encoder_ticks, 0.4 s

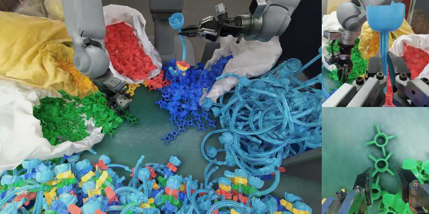R joints -130 -77 45 57 106 -24 -41, 656 -183 49, 13 19 -97, 82 -58 0, 33. L joints 150 31 -111 -92 -88 -5 55, 490 43 341, 5 -99 -9, -100 -6 6, 10. Camera 983 -26 757, -45 0 -89, -1 100 0
568,1173,2565,2699,3257,1772,1584,33,3752,2403,784,1006,1046,1988,2676,10

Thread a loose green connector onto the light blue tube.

569,1172,2563,2699,3258,1768,1586,34,3752,2403,784,1006,1046,1988,2676,0
